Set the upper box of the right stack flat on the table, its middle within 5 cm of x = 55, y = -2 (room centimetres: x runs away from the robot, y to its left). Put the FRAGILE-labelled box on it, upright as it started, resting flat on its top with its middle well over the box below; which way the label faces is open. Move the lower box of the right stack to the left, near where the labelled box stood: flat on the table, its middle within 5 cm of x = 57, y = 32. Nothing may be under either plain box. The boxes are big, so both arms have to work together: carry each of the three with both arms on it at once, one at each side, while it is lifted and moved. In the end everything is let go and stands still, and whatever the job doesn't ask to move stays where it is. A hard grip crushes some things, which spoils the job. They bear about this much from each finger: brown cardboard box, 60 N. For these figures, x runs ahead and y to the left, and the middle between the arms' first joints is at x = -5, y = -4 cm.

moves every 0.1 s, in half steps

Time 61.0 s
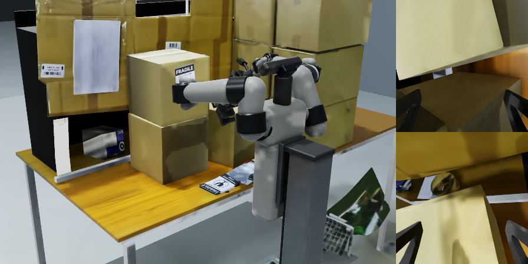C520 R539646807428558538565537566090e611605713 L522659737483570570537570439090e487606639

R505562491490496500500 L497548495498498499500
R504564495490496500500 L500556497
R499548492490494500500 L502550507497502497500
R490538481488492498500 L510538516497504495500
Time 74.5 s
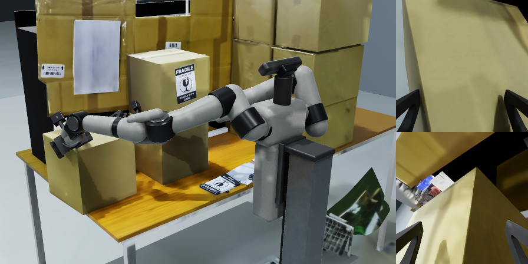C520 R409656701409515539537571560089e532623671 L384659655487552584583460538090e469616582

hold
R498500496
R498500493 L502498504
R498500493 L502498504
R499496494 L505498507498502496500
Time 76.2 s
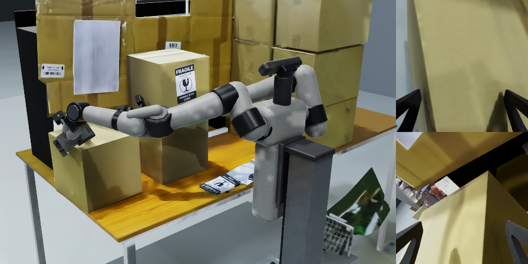C520 R413650700409516537537570561089e538621680 L386660657494563578579455542090e468614589

R498486490 L490492500
L493492499
L494492498
R502500504 L493492496
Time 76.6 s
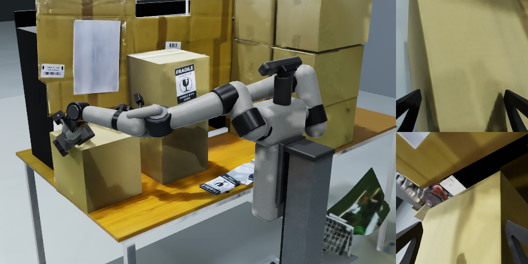C520 R413649699408515537536570561089e537621680 L386660657495562578579455541090e468614590

R502500504 L491494495
L493494496
L494496495
hold
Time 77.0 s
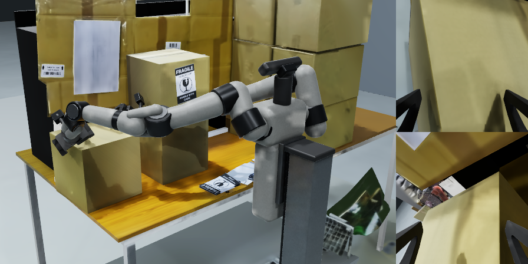C520 R413649699409515537537570561089e538621680 L386659657494562578579456542090e468614590

hold
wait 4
R501476498508496506500 L498474496500502503500
R504454498513492513500 L496450492501502506500
R505440491523486522500 L501420483498506509500
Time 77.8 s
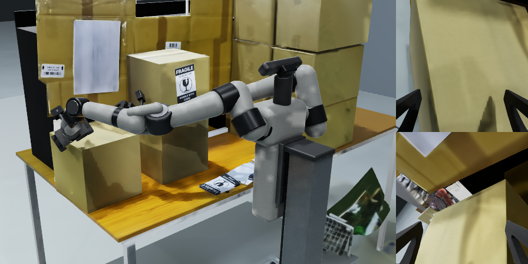C520 R413643699407508536531570565089e539620683 L386654657494562578581457540090e469611589

R506442484532478527500 L509406471494508511500
R520460441545462527500 L532424436482512509500
R535470407554452526500 L557456407474518507500
R560484402557452519500 L561476392470516501500
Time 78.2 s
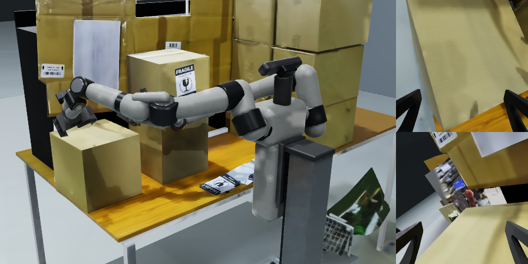C520 R419636685402484508499548588089e545619690 L393641644498571570587467535090e473601579

R579482420559456513500 L556478398470512501500e539456428
R575484450550468508500 L547478427477510502500e533466447
R561486470540480505500 L540488442483506499500
R532490480522488502500 L520510460488500495500
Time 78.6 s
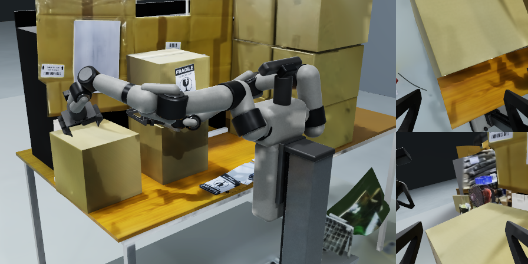C520 R432634675403480483479519596089e553611696 L401637630501580560590473535090e479595570

R510494490507494501500 L510506488
L503502500
R501500496 L505502504
R501502496 L504502501
L504502501
